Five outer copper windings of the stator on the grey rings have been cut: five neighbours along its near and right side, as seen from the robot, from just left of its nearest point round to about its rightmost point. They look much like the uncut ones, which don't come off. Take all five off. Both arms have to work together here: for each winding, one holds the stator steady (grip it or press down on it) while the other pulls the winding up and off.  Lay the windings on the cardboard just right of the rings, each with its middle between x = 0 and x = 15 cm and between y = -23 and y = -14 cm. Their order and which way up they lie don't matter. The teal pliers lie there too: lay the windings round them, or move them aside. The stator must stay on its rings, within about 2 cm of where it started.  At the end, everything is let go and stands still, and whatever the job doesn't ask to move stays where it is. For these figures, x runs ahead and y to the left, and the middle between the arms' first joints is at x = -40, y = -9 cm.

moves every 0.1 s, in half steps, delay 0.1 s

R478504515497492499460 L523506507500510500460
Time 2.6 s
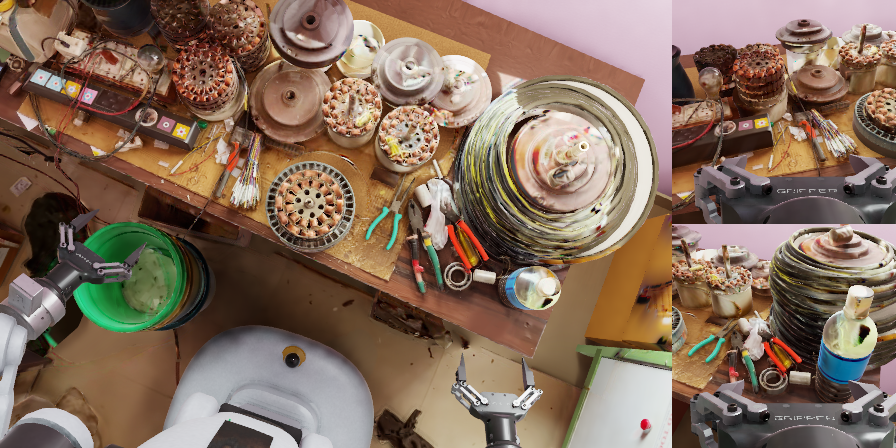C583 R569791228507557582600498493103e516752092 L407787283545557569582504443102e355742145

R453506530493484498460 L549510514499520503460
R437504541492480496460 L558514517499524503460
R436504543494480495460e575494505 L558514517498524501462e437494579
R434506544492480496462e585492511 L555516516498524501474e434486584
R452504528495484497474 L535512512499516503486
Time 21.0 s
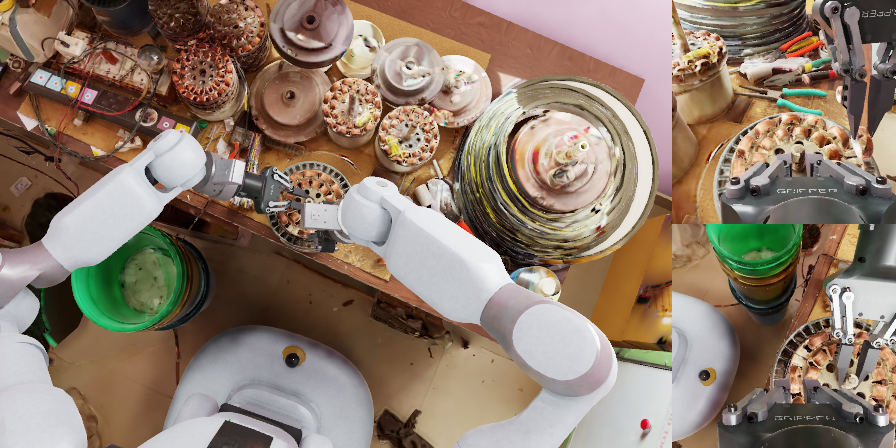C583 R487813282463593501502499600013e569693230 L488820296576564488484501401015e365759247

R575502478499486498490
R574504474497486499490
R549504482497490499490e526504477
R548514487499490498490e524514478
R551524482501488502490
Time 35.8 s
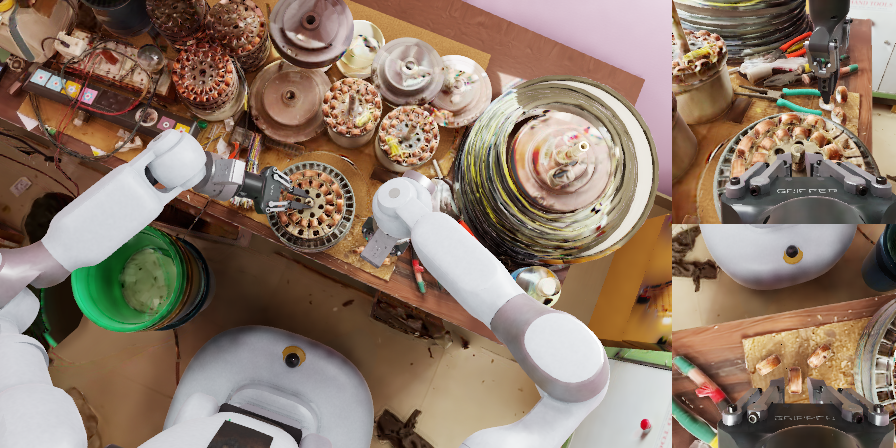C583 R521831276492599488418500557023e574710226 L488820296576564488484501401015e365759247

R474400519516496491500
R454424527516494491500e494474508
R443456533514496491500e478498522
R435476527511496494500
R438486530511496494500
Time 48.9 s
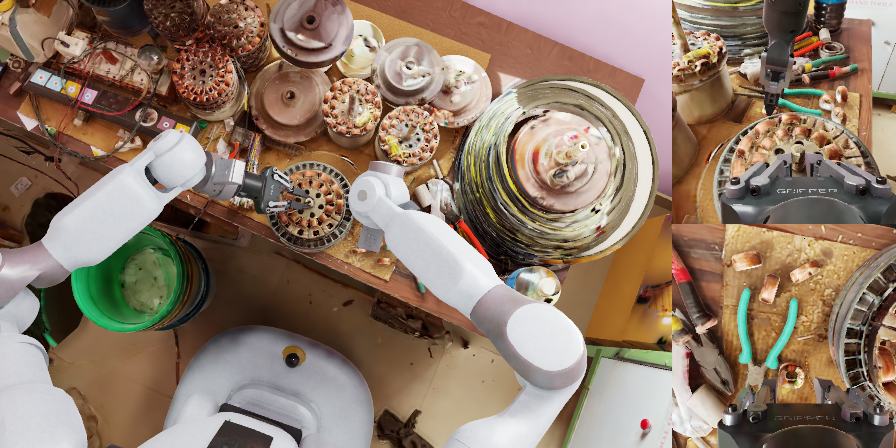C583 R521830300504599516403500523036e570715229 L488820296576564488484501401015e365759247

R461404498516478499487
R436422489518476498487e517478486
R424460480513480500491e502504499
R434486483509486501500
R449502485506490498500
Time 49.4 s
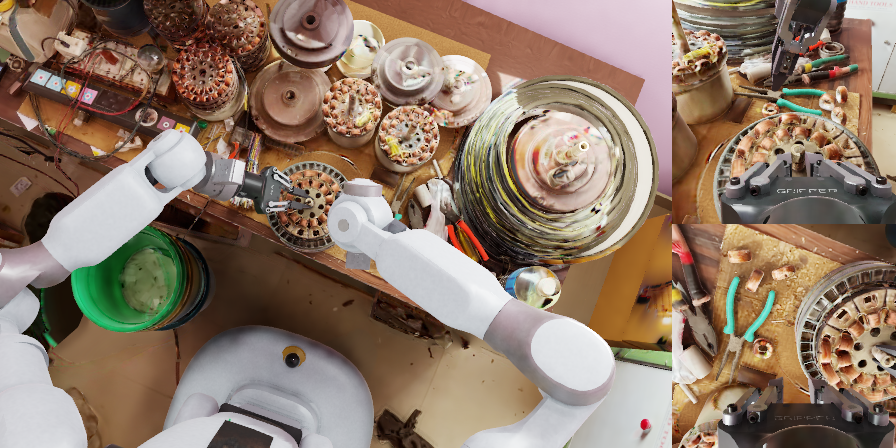C583 R508815299501596529400499507025e573709227 L488820296576564488484501401015e365759247

R465502490504494499500
R479512494
R488520495
R488522495
R493512498500498500500
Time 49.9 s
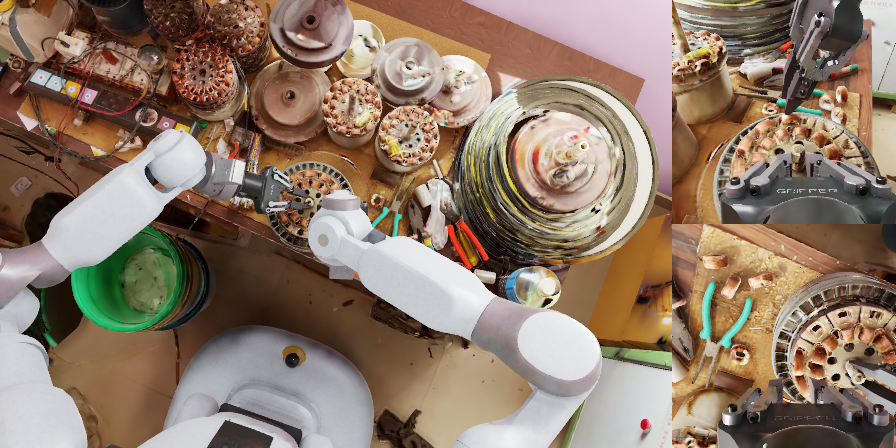C583 R502818297501595530400500504025e571712229 L488820296576564488484501401015e365759247

R498510501
R501510502
R500514500e501518496
R500512500e501518496
R500512500
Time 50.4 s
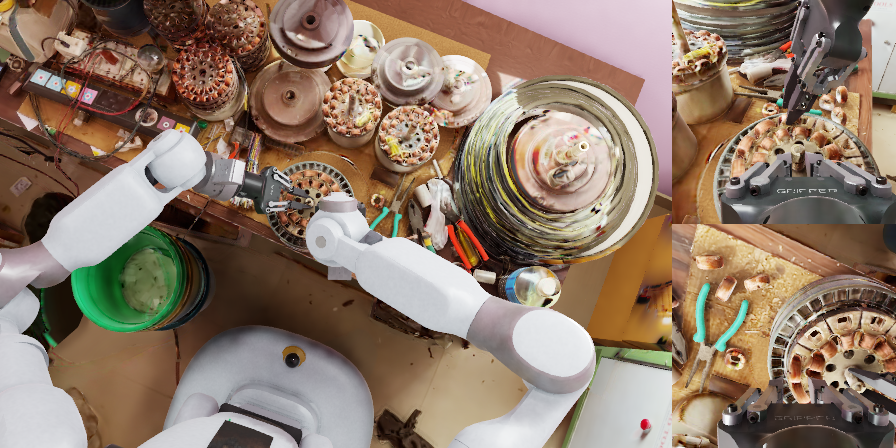C583 R501821297501595530400500503025e570714229 L488820296576564488484501401015e365759247

R503508503
R503504501
hold
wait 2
R499500498500502500494
R501502496500500500494
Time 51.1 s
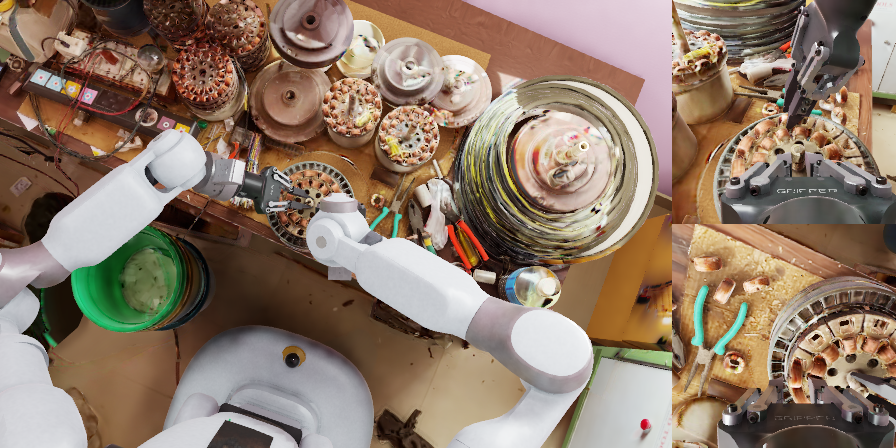C583 R502822297501595531400500503023e570716229 L488820296576564488484501401015e365759247

R501504496
R501504497
R501504497
R501506497
R500500500
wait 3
R501500497
R501500496
R501500496500500500482
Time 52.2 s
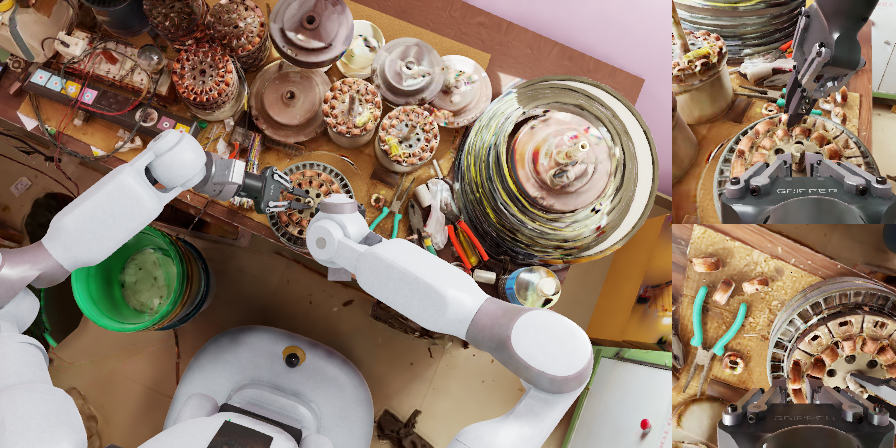C583 R502822297501595530400500503019e570716229 L488820296576564488484501401015e365759247

R499500498500500500482
R502500499500500500489
R502500499500500500489
R500500500500500500489
R500492500
R500482500
R500474500
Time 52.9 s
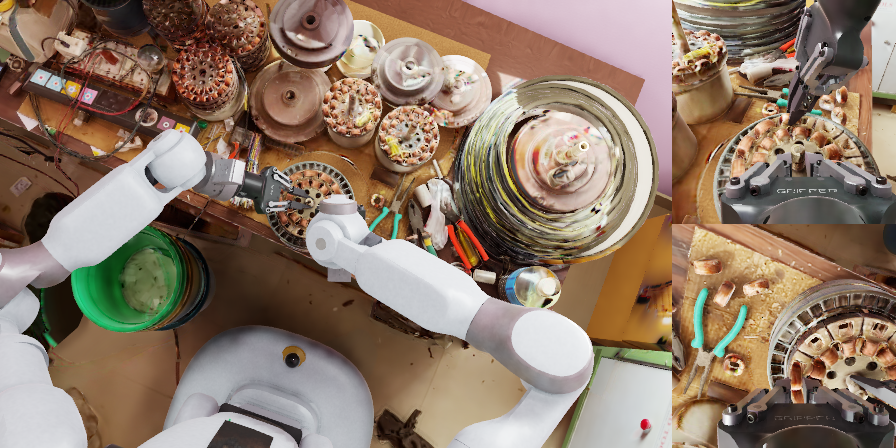C583 R502821296501596529400500503013e570715228 L488820296576564488484501401015e365759247

R499470504
R499466504
R499464504
R499476504
R499490504e505504494
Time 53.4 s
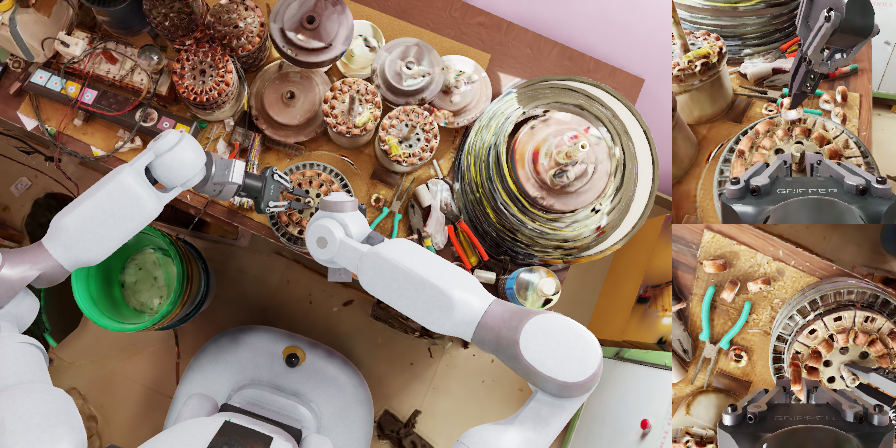C583 R502815296501595530400500503013e572712228 L488820296576564488484501401015e365759247

hold
hold
hold
hold
R515498495
R532500488
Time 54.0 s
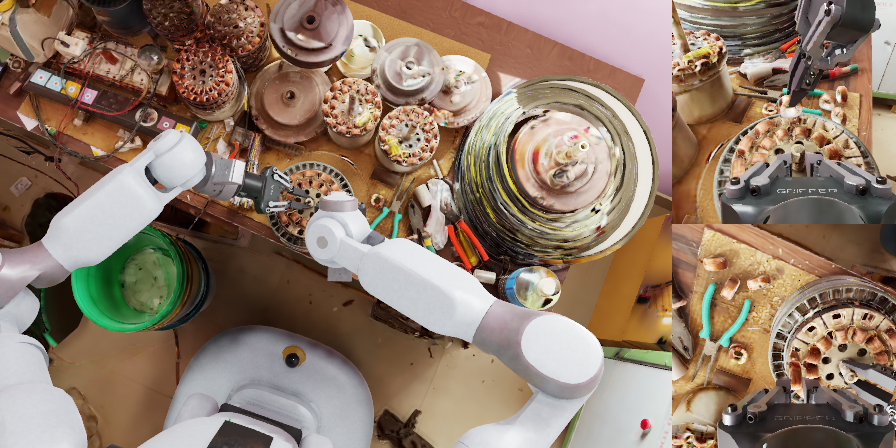C583 R503814296501595530400500503013e573713226 L488820296576564488484501401015e365759247

R539510483502502499490
R541518483
R535528478499502503490
R533534479
R531538480500502500490
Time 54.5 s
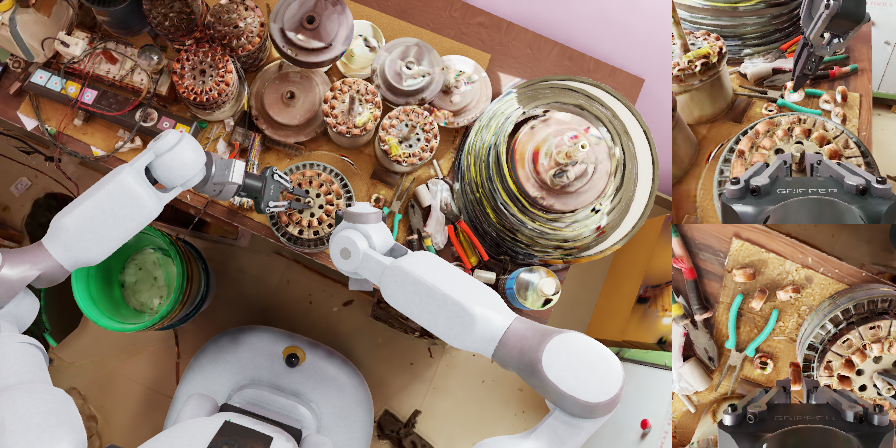C583 R513819293501595531400500504013e579714220 L488820296576564488484501401015e365759247

R529540480500504500490e516526476
R531538480e517526474
R534534481
R537526484498502501490
R532520483
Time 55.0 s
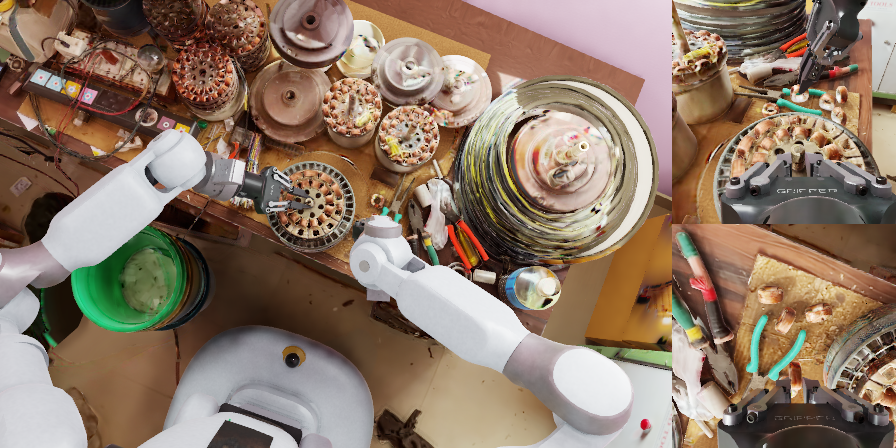C583 R521827288501595531400499506013e583718214 L488820296576564488484501401015e365759247

R525514488500502500490
R516516491
R508518493
R507518496
R506512498
